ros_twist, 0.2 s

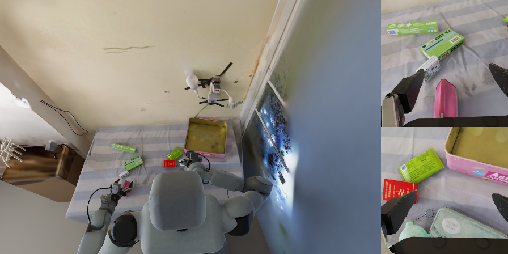R 422 -49 119, 57 9 -82, 8 -100 -6, 100. L 307 353 115, 80 -19 -57, -24 -97 -1, 82. Camera -108 -35 1357, 53 -3 -85, -8 -100 -1

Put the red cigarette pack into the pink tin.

right_twist: {linear: {x: 0.001, y: 0.146, z: -0.043}, angular: {x: -0.05, y: 0.43, z: -0.12}}
right_gripper: {position: 0.100}
left_twist: {linear: {x: -0.077, y: 0.091, z: -0.035}, angular: {x: 0.04, y: 0.25, z: -0.05}}
left_gripper: {position: 0.082}
